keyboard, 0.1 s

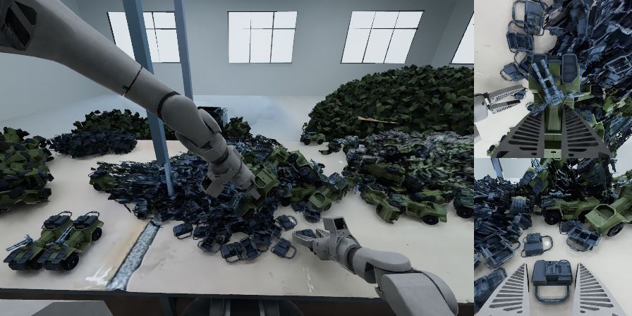R 265 589 514, -18 56 81, 98 1 21, 90. L 60 412 538, 44 80 41, -54 -13 83, 29. Base. Camera 605, 0 46 89, 100 0 0

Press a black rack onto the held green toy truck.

R> d1 r1 w1 x40 L> e3 j2 x29
